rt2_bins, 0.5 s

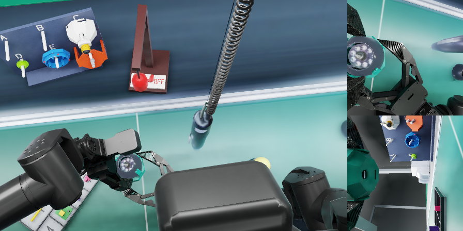R 259 163 158, 60 80 8, -80 60 0, 78. L 249 153 169, -1 -37 -93, -99 -13 7, 69. Camera 69 50 1217, 29 -3 -96, -11 -99 0

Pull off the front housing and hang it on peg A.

0 128 128 130 129 128 128 79 129 129 138 127 128 127 121
